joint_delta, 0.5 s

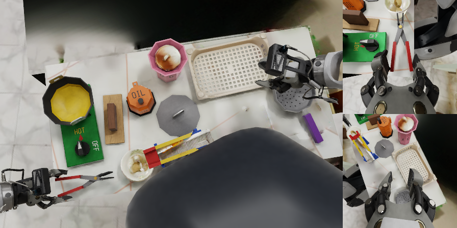R joints -74 28 42 -122 -19 -22 -9, 327 -321 210, 48 57 -67, 77 -64 0, 43. L joints -3 -49 75 -60 61 -21 73, 310 304 55, -19 -80 -57, -97 23 0, 62. Camera 181 19 1011, 19 -9 -98, -44 -90 0

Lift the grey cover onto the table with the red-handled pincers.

R500500500500500500500501 L565493466563501507521498
